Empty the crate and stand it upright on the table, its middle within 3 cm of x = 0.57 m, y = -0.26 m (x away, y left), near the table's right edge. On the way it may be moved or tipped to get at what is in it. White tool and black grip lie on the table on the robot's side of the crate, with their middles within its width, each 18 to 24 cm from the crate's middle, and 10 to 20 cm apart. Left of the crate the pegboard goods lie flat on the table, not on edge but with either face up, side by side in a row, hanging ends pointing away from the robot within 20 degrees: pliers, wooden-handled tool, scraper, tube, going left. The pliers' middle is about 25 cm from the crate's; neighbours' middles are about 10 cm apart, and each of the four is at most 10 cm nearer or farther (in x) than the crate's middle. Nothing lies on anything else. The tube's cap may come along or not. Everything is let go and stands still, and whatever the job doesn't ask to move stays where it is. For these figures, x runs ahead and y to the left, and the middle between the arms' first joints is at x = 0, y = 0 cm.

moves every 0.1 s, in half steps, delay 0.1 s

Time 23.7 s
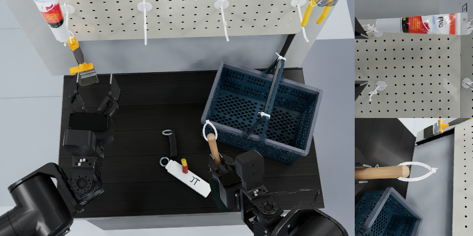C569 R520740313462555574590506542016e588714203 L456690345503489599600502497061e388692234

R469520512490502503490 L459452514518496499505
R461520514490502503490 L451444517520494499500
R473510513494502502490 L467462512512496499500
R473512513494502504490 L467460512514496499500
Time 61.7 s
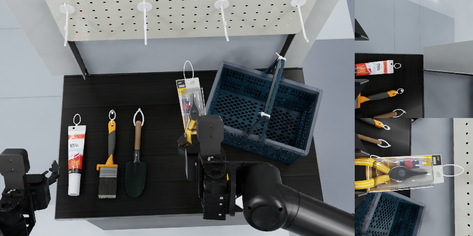C569 R508736323491572569599500514049e594701252 L417746311497570571600500504057e371672208

R463560488480502499490
R469562488480502499490
R469566486480500499490
R474566491484502499490
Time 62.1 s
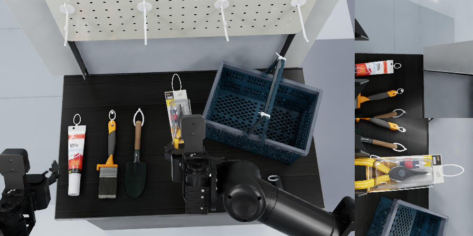C569 R501751321492582557599501511049e584706253 L417746311497570571600500504057e371672208

R474566491484502501490
R480568491484502503490
R484572491486502503490
R488574491486502501490
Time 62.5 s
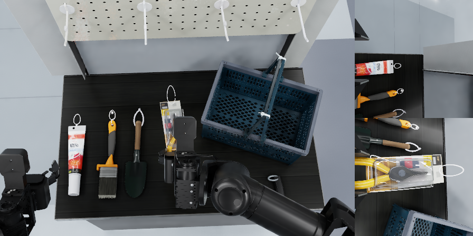C569 R498764320492587548599504509049e579709253 L417746311497570571600500504057e371672208

R491574489486504501490
R492572492488504503490
R492574492488502503490
R494574494488504503490
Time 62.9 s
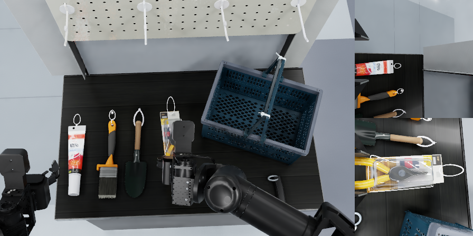C569 R497777319491590542600507506049e575710252 L417746311497570571600500504057e371672208

R492572494488504503490
R494572496492502502490
R496570500
R498558498498500498460
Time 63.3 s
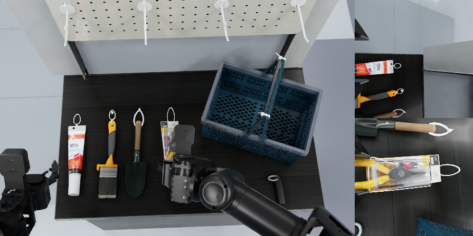C569 R497792319490592537600509503046e570712252 L417746311497570571600500504057e371672208

R496546498498498498460
R494522500500498500522
R496506500500500500522
R498502498500500500519
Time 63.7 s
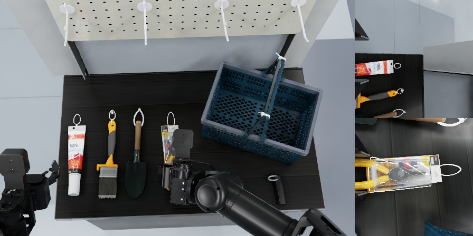C569 R497798319491593537600509503060e567712252 L417746311497570571600500504057e371672208

R498500498500498500507
R501460484
R504418470
R506402464504498500500
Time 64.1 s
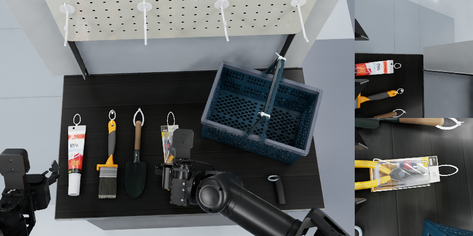C569 R497789317491593537600508503066e571712251 L417746311497570571600500504057e371672208

R510404459506498500500
R513406447510494499500
R517406443514492497500
R517408439516492497500
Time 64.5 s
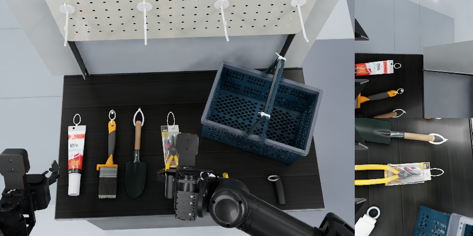C569 R501768308492590544600505507066e582711246 L417746311497570571600500504057e371672208

R520408437516492497500
R520408435514492495500
R518408435516492495500e532496468
R506448460510494499500e515500475
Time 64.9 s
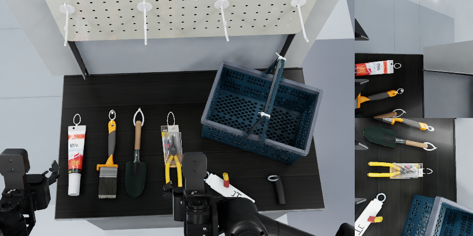C569 R505747295493583555599500512066e591709240 L417746311497570571600500504057e371672208

R499490482
R500502496
hold
hold
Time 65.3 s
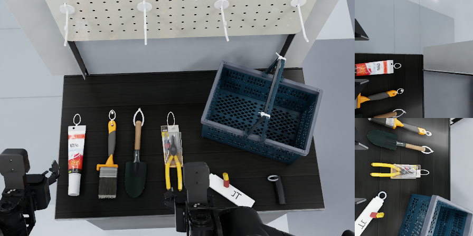C569 R505746294493583556599500512066e592709238 L417746311497570571600500504057e371672208

hold
hold
hold
hold
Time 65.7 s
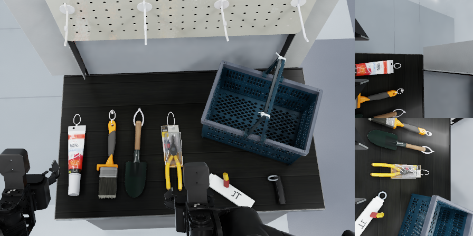C569 R505746294493583555599500513066e592709238 L417746311497570571600500504057e371672208

hold
hold
hold
hold
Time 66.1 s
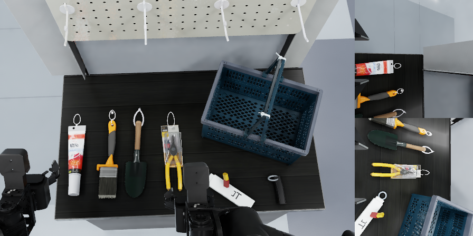C569 R505747294493583555599500513066e592709238 L417746311497570571600500504057e371672208

hold
hold
hold
hold
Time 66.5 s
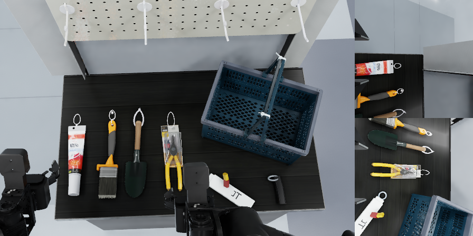C569 R505747294493583555599500513066e592709238 L417746311497570571600500504057e371672208

done
